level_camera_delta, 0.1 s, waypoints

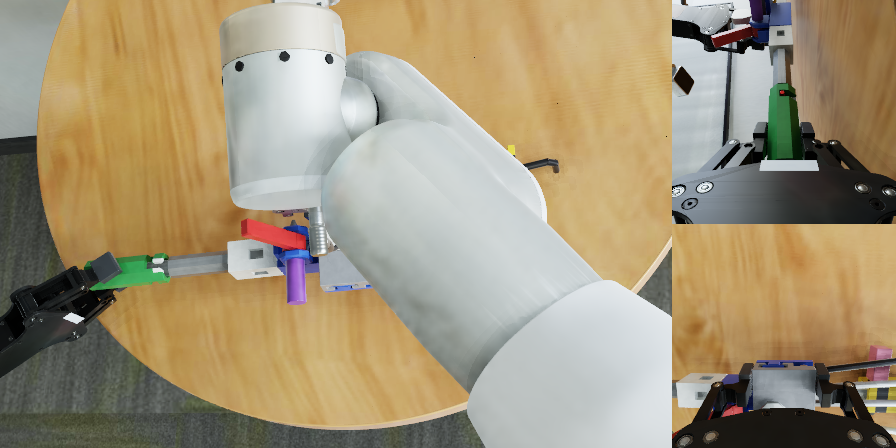R -188 643 233, -17 97 18, 99 16 6, 47. L -389 660 195, 84 9 54, -13 99 4, 23. Camera 715, -28 91 31, 96 29 0

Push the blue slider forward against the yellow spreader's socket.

R502501501501500499455 L497500501501500501520
